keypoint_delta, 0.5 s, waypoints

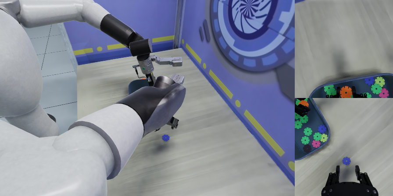R 64 575 424, 15 94 31, 90 0 -43, 41. L 26 622 660, 25 97 -1, -6 0 -100, 32. Camera 681, -2 71 70, 100 2 0

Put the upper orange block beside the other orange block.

R487490522507498502495500499 L497470517501501505500501496
